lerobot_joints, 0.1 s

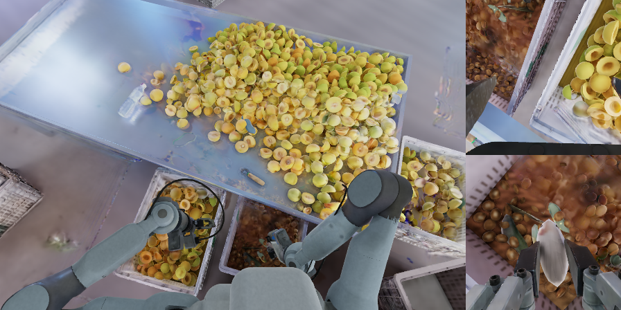R joints -123 -75 56 143 146 21 33, 244 -77 330, 25 19 -95, 48 -88 -5, 25. L joints 83 14 -49 -134 3 -33 58, 293 201 467, 9 -30 -95, -12 95 -30, 101. Camera 73 59 1528, 46 2 -89, 0 -100 -2
{"right_j1.pos": -122.8, "right_j2.pos": -75.0, "right_j3.pos": 55.7, "right_j4.pos": 142.7, "right_j5.pos": 145.6, "right_j6.pos": 21.2, "right_j7.pos": 33.3, "right_grip.pos": 24, "left_j1.pos": 82.9, "left_j2.pos": 13.8, "left_j3.pos": -49.2, "left_j4.pos": -133.9, "left_j5.pos": 3.5, "left_j6.pos": -32.5, "left_j7.pos": 58.1, "left_grip.pos": 100}

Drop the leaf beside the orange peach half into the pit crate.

{"right_j1.pos": -130.9, "right_j2.pos": -75.4, "right_j3.pos": 55.6, "right_j4.pos": 139.0, "right_j5.pos": 141.4, "right_j6.pos": 23.0, "right_j7.pos": 37.2, "right_grip.pos": 0, "left_j1.pos": 82.9, "left_j2.pos": 13.8, "left_j3.pos": -49.2, "left_j4.pos": -133.9, "left_j5.pos": 3.5, "left_j6.pos": -32.5, "left_j7.pos": 58.1, "left_grip.pos": 100}
